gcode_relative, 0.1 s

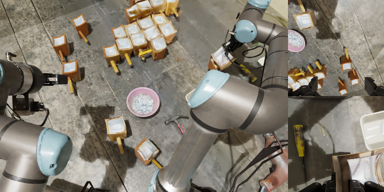R 695 -448 179, 0 0 -100, -42 91 0, 21. L 379 284 443, 50 0 -87, -1 100 0, 88. Camera 29 4 1024, 45 -3 -89, -2 -100 2

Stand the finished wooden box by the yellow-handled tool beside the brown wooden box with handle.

T1 G91 G1 X-2.9 Y2.9 Z1.3 A0.0 B0.0 C0.0 S0.0
